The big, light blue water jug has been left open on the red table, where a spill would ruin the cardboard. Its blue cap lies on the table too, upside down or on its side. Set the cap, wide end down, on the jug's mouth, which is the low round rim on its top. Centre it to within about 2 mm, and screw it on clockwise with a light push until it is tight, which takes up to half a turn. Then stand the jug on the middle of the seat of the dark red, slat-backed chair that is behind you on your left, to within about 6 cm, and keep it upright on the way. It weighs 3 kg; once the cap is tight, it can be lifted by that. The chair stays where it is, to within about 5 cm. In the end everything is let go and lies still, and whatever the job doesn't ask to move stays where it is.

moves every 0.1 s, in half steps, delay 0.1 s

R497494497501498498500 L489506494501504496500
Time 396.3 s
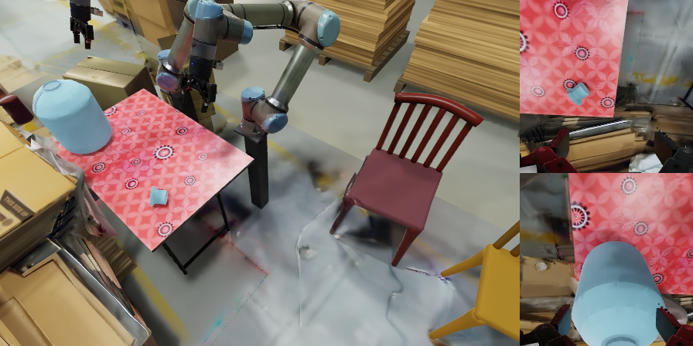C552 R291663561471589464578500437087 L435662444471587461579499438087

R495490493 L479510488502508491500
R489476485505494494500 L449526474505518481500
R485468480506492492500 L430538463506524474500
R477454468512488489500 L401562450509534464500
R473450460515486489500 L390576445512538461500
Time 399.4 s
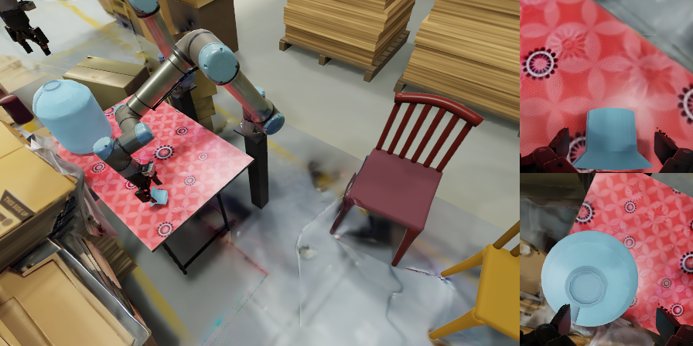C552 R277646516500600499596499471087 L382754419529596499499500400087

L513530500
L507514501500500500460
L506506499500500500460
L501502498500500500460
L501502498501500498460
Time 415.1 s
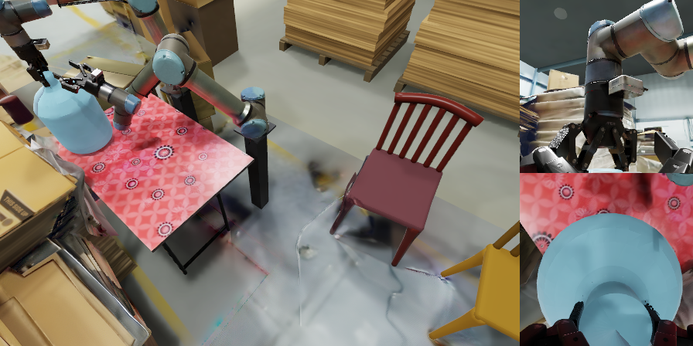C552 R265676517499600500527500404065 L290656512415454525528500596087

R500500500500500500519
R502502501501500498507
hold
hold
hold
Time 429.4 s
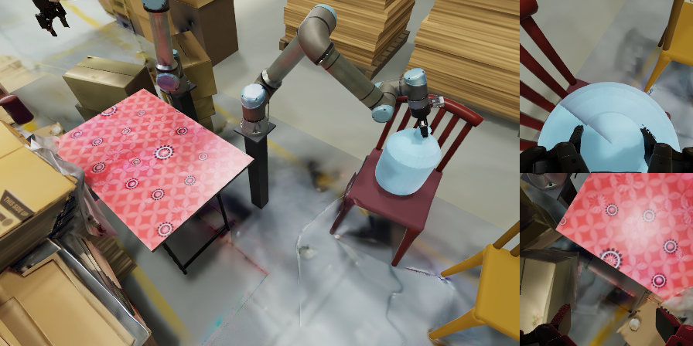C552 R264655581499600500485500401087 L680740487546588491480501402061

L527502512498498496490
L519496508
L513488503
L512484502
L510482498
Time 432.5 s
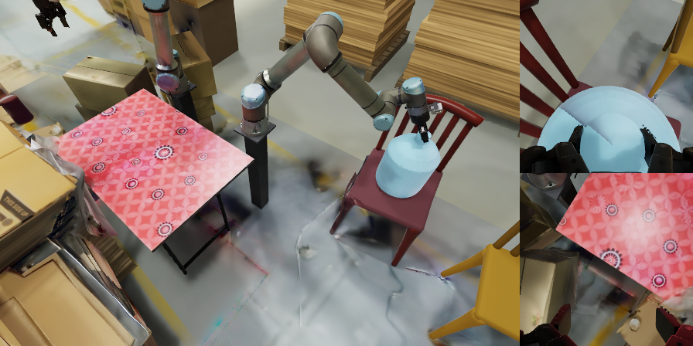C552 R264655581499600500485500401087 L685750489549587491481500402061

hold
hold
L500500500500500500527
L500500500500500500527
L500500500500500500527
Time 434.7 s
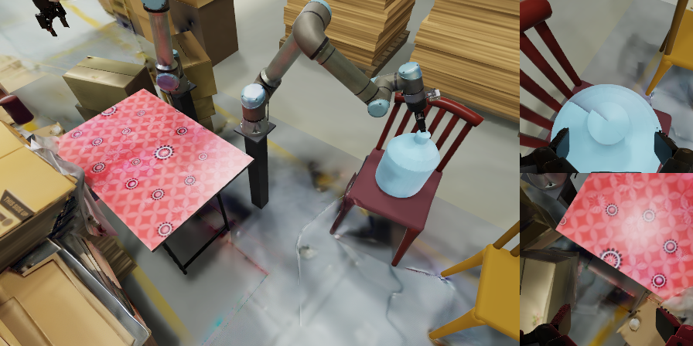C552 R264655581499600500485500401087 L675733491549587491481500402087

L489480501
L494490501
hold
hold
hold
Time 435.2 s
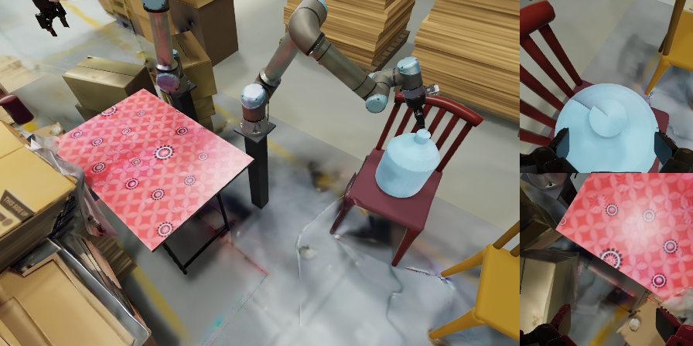C552 R264655581499600500485500401087 L673729491549587491481500402087

hold
hold
hold
hold
hold
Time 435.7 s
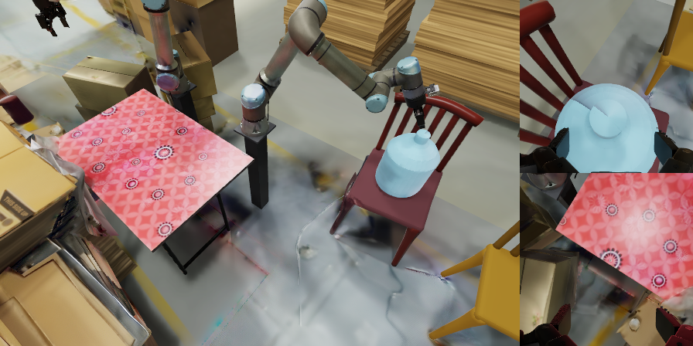C552 R264655581499600500485500401087 L673729491549587491481500402087

hold
hold
hold
hold
hold
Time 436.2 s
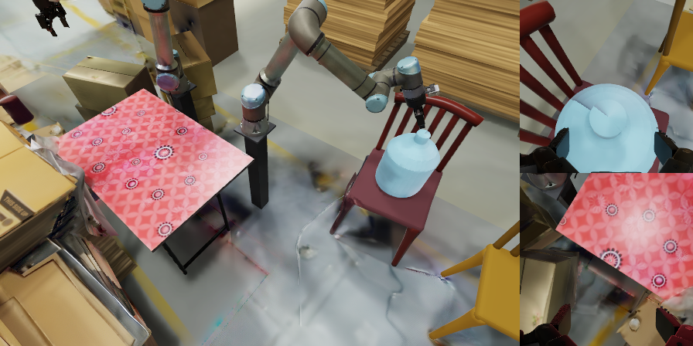C552 R264655581499600500485500401087 L673729491549587491481500402087

done
